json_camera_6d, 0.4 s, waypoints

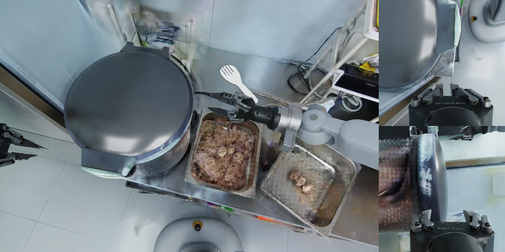R 67 -70 612, -96 -26 13, 1 -48 -88, 69. L -372 61 496, 8 22 97, -14 97 -20, 16. Camera 876, 0 -40 -91
{"right": {"position": [0.067, -0.070, 0.612], "rotation": [-0.290, 0.837, -0.463, 0.010, -0.482, -0.876], "gripper": 0.069}, "left": {"position": [-0.372, 0.061, 0.496], "rotation": [0.986, 0.124, -0.109, -0.144, 0.968, -0.204], "gripper": 0.016}}

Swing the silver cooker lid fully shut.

{"right": {"position": [0.074, -0.071, 0.607], "rotation": [-0.292, 0.838, -0.461, 0.009, -0.480, -0.877], "gripper": 0.068}, "left": {"position": [-0.372, 0.062, 0.496], "rotation": [0.986, 0.125, -0.109, -0.145, 0.968, -0.203], "gripper": 0.016}}
